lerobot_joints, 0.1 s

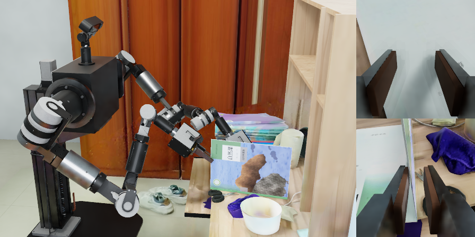R joints 144 -94 -119 -111 -10 112 33, 631 -209 141, 84 -8 -54, -15 -99 -8, 11. L joints -138 -109 150 -62 -7 62 -37, 796 -38 28, 62 -36 -69, -50 -86 0, 30. Torso joints 440. Base. Camera 768 -1684 843, -16 92 -34, 98 18 0
{"right_j1.pos": 143.7, "right_j2.pos": -93.9, "right_j3.pos": -118.7, "right_j4.pos": -110.6, "right_j5.pos": -9.8, "right_j6.pos": 111.5, "right_j7.pos": 33.4, "right_grip.pos": 15, "left_j1.pos": -137.7, "left_j2.pos": -108.6, "left_j3.pos": 150.0, "left_j4.pos": -61.5, "left_j5.pos": -6.8, "left_j6.pos": 61.9, "left_j7.pos": -36.9, "left_grip.pos": 41, "t1.pos": 440.1, "forward.pos": 0.0, "left.pos": 0.0, "turn_left.pos": 0.0}

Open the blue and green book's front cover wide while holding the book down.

{"right_j1.pos": 142.5, "right_j2.pos": -93.1, "right_j3.pos": -117.2, "right_j4.pos": -111.8, "right_j5.pos": -9.5, "right_j6.pos": 111.2, "right_j7.pos": 34.5, "right_grip.pos": 13, "left_j1.pos": -137.7, "left_j2.pos": -108.6, "left_j3.pos": 150.0, "left_j4.pos": -61.5, "left_j5.pos": -6.8, "left_j6.pos": 61.9, "left_j7.pos": -36.9, "left_grip.pos": 41, "t1.pos": 440.1, "forward.pos": 0.0, "left.pos": 0.1, "turn_left.pos": 0.0}
